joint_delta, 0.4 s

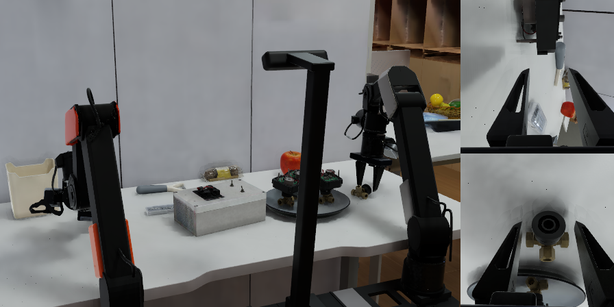R joints -17 125 -100 67 6 58, 342 -417 28, -3 10 -99, -97 -26 0, 48. L joints 4 115 -31 -60 -27 -78, 443 295 49, 85 -37 -38, 33 -18 93, 36. Camera -902 494 528, 89 -36 -26, -38 -93 0

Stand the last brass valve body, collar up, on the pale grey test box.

R502497530471496502489 L500500500500500500501
